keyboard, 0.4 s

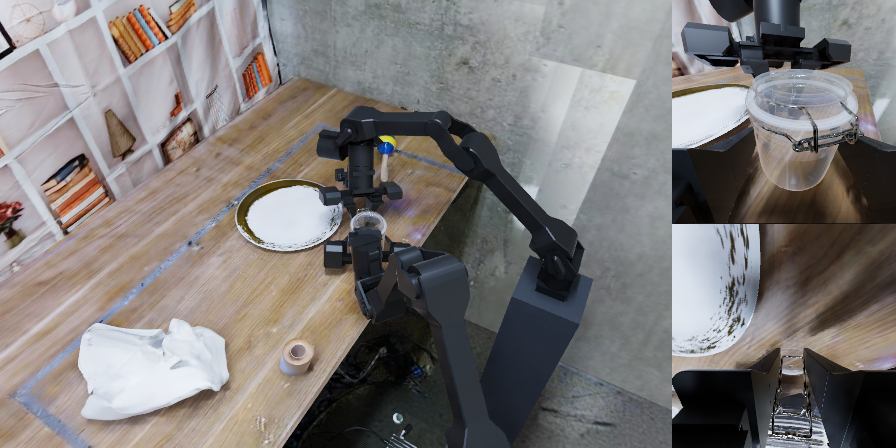R 58 815 869, 0 93 -36, 97 9 23, 23. L 69 812 810, 3 23 97, 100 2 -3, 73. Camera 848, 0 69 73, 100 0 0

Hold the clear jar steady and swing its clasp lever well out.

R> a4 r9 w16 i7 x7 L> f2 s1 x41
